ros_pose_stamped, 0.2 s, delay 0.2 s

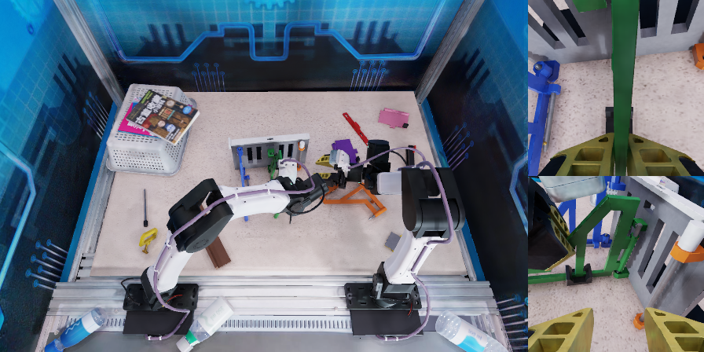R 357 -148 109, 28 93 -25, 95 -23 21, 31. L 323 -23 74, 70 19 -68, 9 -98 -19, 6. Camera -151 12 970, 49 1 -87, 0 -100 -1
right_pose: {position: {x: 0.3568, y: -0.1479, z: 0.1088}, orientation: {x: -0.579, y: -0.538, z: -0.528, w: 0.312}}
right_gripper: {position: 0.0314}
left_pose: {position: {x: 0.3234, y: -0.0234, z: 0.0739}, orientation: {x: -0.918, y: -0.004, z: -0.383, w: 0.105}}
left_gripper: {position: 0.0057}

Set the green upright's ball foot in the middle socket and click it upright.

right_pose: {position: {x: 0.3569, y: -0.1479, z: 0.1089}, orientation: {x: -0.579, y: -0.538, z: -0.528, w: 0.312}}
right_gripper: {position: 0.0319}
left_pose: {position: {x: 0.3239, y: -0.0004, z: 0.0565}, orientation: {x: -0.926, y: -0.041, z: -0.364, w: 0.094}}
left_gripper: {position: 0.0000}
